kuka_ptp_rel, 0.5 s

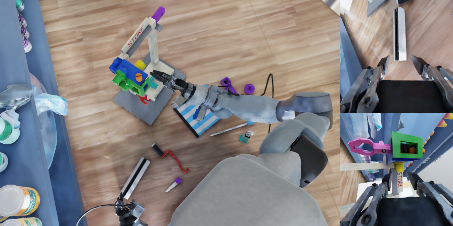R joints -64 46 -12 72 -54 -3 66, 476 -250 339, 85 38 38, -39 -4 92, 44. L joints 89 -51 2 -96 32 8 7, 266 138 55, 55 -39 -74, -84 -20 -51, 59. Camera 116 44 1433, 19 -20 -96, -72 -69 0

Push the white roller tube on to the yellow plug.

R: GRIP(45.4)
L: PTP_REL {A1 -3.69, A2 -3.05, A3 1.33, A4 4.56, A5 0.69, A6 -0.94, A7 0.80}
L: GRIP(57.8)
